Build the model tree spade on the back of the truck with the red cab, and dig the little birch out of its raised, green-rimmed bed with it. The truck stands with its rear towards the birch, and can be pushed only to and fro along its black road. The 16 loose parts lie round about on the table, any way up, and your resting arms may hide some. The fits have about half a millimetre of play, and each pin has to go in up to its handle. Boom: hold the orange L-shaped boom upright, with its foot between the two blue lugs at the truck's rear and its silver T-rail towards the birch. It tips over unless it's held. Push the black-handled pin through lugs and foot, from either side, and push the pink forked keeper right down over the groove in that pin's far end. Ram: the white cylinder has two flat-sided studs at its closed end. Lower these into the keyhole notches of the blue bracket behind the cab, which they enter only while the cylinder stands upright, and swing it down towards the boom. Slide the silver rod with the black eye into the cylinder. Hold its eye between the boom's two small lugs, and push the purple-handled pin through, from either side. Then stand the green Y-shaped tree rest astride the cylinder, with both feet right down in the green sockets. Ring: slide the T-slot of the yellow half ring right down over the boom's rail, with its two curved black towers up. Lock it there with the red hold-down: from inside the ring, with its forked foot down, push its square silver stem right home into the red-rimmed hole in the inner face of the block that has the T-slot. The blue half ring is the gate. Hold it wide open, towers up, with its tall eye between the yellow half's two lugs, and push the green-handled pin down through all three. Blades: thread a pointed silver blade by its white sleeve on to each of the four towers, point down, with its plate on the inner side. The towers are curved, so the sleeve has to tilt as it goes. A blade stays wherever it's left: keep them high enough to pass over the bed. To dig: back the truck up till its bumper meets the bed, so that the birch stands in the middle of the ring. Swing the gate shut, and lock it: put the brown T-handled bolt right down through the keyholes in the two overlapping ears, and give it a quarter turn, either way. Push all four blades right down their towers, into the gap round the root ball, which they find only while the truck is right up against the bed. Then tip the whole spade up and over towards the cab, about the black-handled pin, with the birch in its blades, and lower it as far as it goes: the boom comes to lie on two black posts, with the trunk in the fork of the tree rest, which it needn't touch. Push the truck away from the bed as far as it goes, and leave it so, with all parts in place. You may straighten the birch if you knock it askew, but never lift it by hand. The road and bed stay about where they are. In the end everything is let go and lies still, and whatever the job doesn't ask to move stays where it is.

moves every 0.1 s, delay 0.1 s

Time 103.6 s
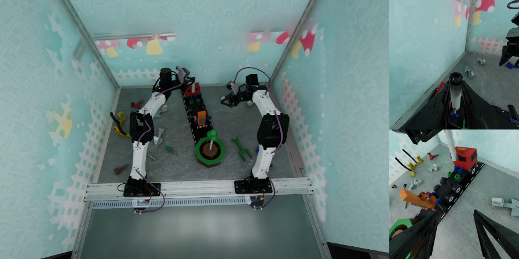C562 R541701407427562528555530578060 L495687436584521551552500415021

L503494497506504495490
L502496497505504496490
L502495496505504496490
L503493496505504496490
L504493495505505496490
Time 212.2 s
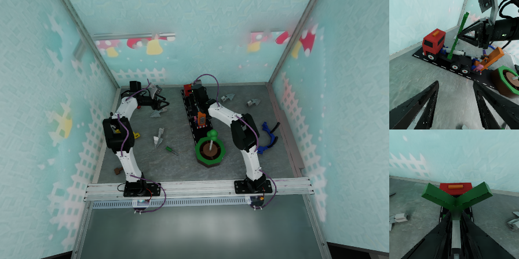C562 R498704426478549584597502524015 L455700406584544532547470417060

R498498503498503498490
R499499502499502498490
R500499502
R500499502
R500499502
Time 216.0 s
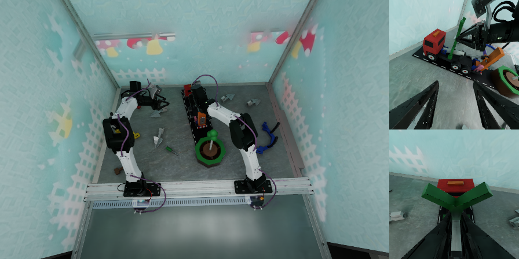C562 R498708426479553582597501524015 L455700406584544532547470417060

R495474539512504507490
R494474543513504508490
R495474538513504508490
R496474536513504508490
R496474534513504508490
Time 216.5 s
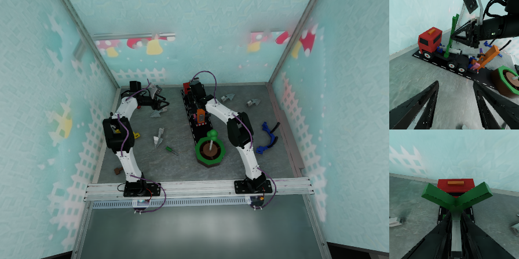C562 R496707432480555581597500524015 L455700406584544532547470417060

R496474534513504508490
R497474532514504509490
R497474530514504509490
R497474531514504509490
R497474531514504509490
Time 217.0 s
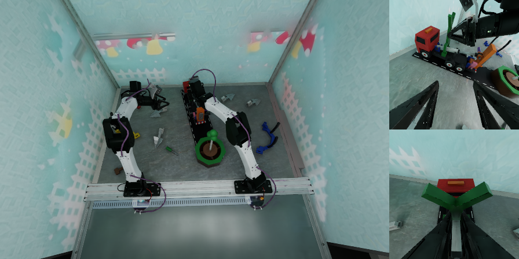C562 R496708435480555581597500524015 L455700406584544532547470417060

R497474530514504509490
R498474528514504509490
R498475528513504508490
R497474529514504509490
R498474527514504509490
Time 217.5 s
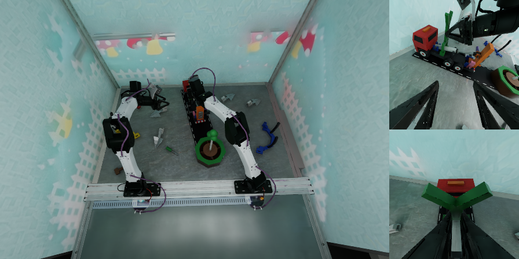C562 R495708437480555581597500524015 L455700406584544532547470417060

R498475525514504509490
R498475524514504509490
R499474524514504509490
R499474524514504509490
R499474524514504509490
R498475524514504509490
R498475524514504509490
R498474523513504508490
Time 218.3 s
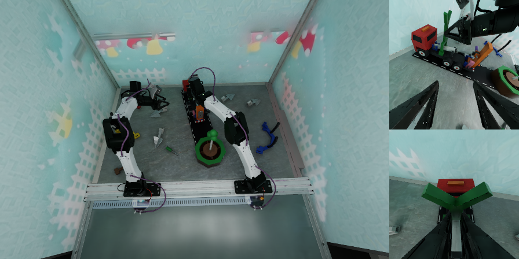C562 R495708438480555581597500524015 L455700406584544532547470417060

R499475522513504508490
R499474521513504508490
R499475520513504508490
R499475520513504508490
R498479516511503507490 L496501502497497501500
R498483512509502505490 L493501504493494503500
R497486510507501504490 L487503506488488506500
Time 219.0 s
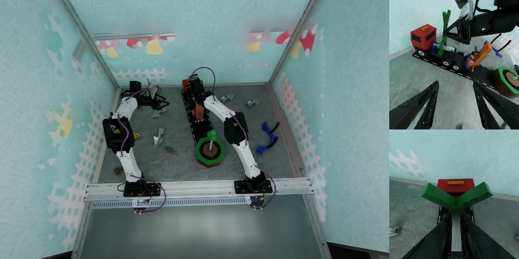C562 R495708439480555581597500524015 L455701406584545532547469418060

R497489508505501503490 L482504508484484508500
R497490506505500503490 L477506509482480510500
R497491506504500503490 L473507509480477511500
R497491506504500503526 L470508507480475511500
R497491506505501503526 L467508506480474511500
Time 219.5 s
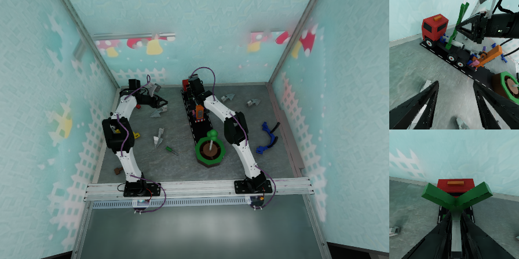C562 R495708439480555581597500524016 L451702408575555536562460432060

R498491506505501502524 L466508505481473511500
R498487508506501503500 L465505504482473512500
R499484502507501503500 L464504503483473512500
R500483496507501504500 L463503502484472512500
R502480488508501504500 L461503500484471512500
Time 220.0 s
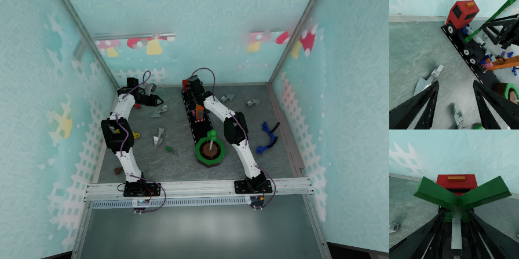C562 R495712437480559578597499525040 L442705409558571540581456461060

R501460484511501506500 L460504498485471512500
R498429483516501510500 L459502497486470512500
R500424479514501509500 L458502497487470512500
R496430488515502509500 L467498498491477510500
R500426496512501510500 L469496498494479509500
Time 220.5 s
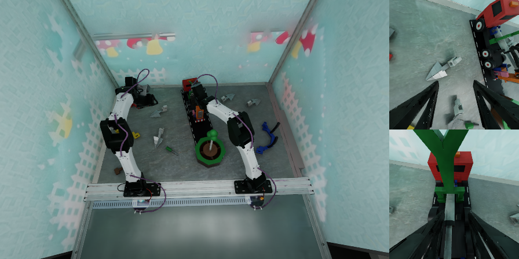C562 R501716428483564575597498524040 L433708408540582540591460492060

R508426502509500510500 L470496497495480509500
R518427502505499509500 L469497496494480509500
R514430505506500509500 L474496496496484508500
R522425505507499509500 L474495496496484509500
R525426502506497509500 L473494496497483509500
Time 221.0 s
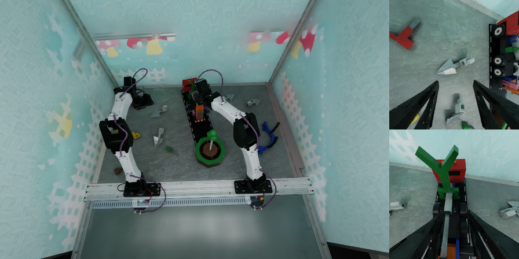C562 R504707424480567572597502526040 L426710407526588540593466514060

R530429497504494509500 L470494495496480510500
R522434500507495508500 L474492496498484509500
R523435497507494508500 L473492495498483509500
R522438492507492508500 L471492495498482509500
R526439487506490508500 L468492493498480510500
